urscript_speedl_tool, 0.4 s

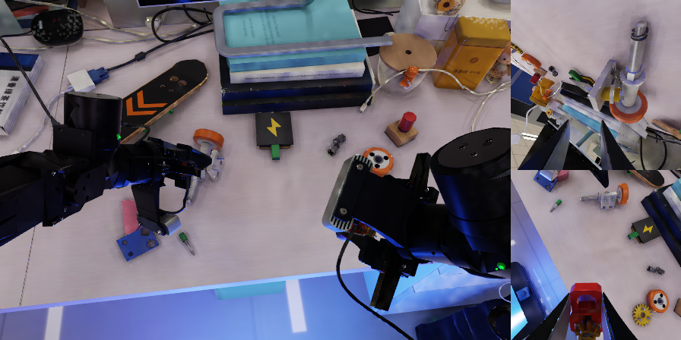R 115 437 177, -51 76 41, 38 -23 90, 27. L -87 519 315, 64 62 45, -76 45 46, 27. Camera 605, 0 87 49, 100 0 0

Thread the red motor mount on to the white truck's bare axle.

speedl(in_tool([0.001, -0.001, 0.001, 0.00, 0.00, 0.00]), a=5) # right
rq_move(255) # right
speedl(in_tool([-0.025, 0.064, 0.010, -0.19, -0.13, 0.04]), a=5) # left
rq_move(179) # left
